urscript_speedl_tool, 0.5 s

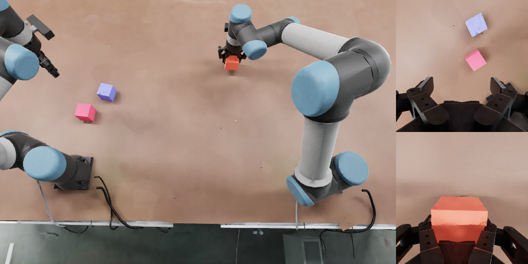R 144 995 683, 0 100 0, 100 0 -3, 54. L -543 755 495, -4 100 -3, 75 1 -67, 85. Camera 1060, -1 95 32, 100 1 0

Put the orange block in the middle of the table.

speedl(in_tool([-0.108, -0.216, 0.020, -0.01, 0.00, -0.03]), a=5) # right
rq_move(211) # right
speedl(in_tool([0.000, 0.000, 0.000, 0.00, 0.00, 0.00]), a=5) # left
rq_move(0) # left
